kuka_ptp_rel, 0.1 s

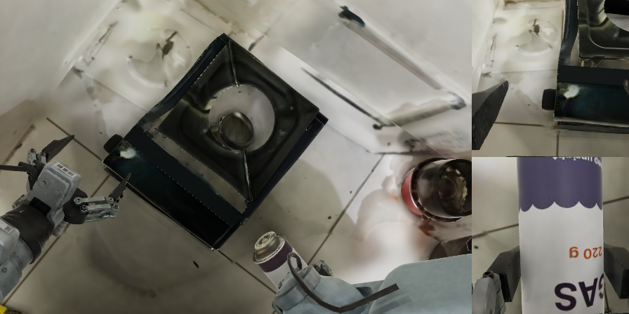R joints 9 66 -115 110 -63 20 -50, 178 -165 86, -1 -13 -99, -77 63 -7, 65. L joints 101 -57 -23 -113 -18 17 5, 334 189 179, 71 -32 -63, -41 -91 0, 101. Camera 289 53 869, 11 -9 -99, 17 -98 11

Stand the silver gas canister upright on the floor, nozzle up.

R: PTP_REL {A1 -0.65, A2 -1.87, A3 -1.08, A4 1.80, A5 -3.77, A6 -4.39, A7 -1.99}
R: GRIP(23.8)
L: GRIP(101.4)
